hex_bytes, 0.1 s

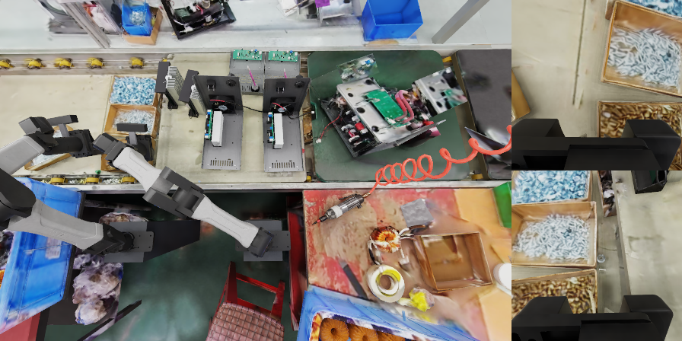R -445 815 264, -7 81 59, 100 9 -2, 23. L -650 804 261, 8 90 42, 99 -13 10, 26. Camera 853, 0 97 23, 100 0 0

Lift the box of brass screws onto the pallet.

7ED7FB81A800800800B2A7F67FF818800800800A39
